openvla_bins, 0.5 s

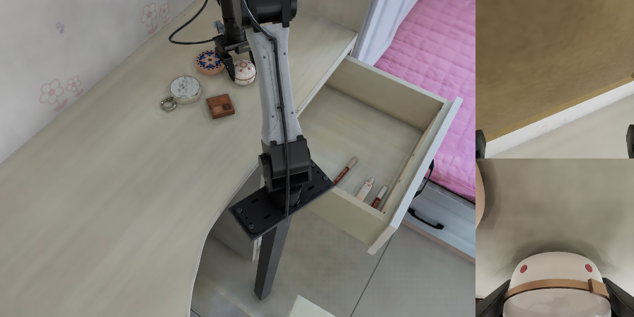R 14 -215 968, 15 78 61, 92 -34 21, 59. L -529 -14 481, -48 -31 82, 83 -46 30, 98. Camera 946, 0 -53 -85

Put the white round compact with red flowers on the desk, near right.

129 129 128 128 129 129 236 128 128 128 128 128 128 255
